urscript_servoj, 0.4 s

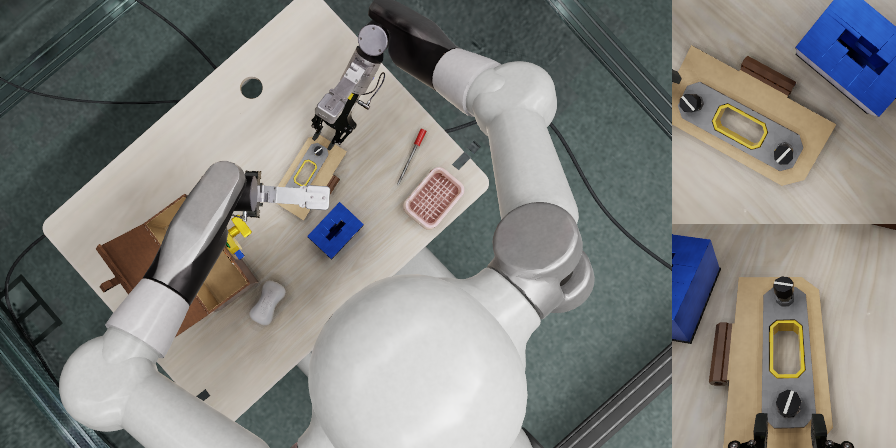R joints 51 34 -85 -36 35 -35 71, 395 -184 54, -19 74 -65, 97 25 0, 30. L joints -78 16 106 -81 -2 22 -60, 390 0 125, 2 -11 -99, -71 70 -9, 31. Camera 182 -22 1421, 5 -4 -100, -67 -74 0
servoj([0.8943, 0.6017, -1.4876, -0.6215, 0.6179, -0.6045, 1.2412]) # right
rq_move(143) # right
servoj([-1.3530, 0.2737, 1.8584, -1.4168, -0.0273, 0.3851, -1.0547]) # left
rq_move(140) # left

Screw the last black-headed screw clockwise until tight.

servoj([0.9292, 0.6033, -1.5915, -0.6222, 0.6857, -0.6206, 1.2155]) # right
servoj([-1.3561, 0.1476, 1.8938, -1.3008, -0.0083, 0.3321, -1.1044]) # left
rq_move(139) # left
